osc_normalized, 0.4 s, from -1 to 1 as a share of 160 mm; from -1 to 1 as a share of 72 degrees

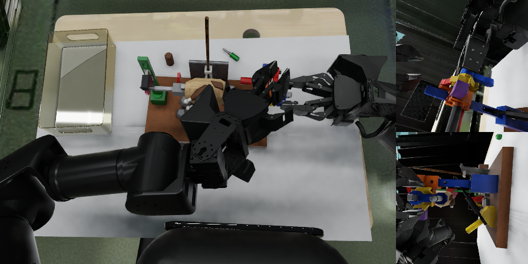R 411 -130 158, 6 100 0, -100 6 -5, 36. L 417 -99 246, 80 -58 -16, 51 79 -33, 22. Camera 137 8 821, 29 6 -96, 1 -100 -6

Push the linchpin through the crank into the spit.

[0.015, -0.117, 0.001, -0.001, 0.000, -0.012, 0.30, 0.000, 0.000, 0.000, 0.000, 0.000, 0.000, 0.57]
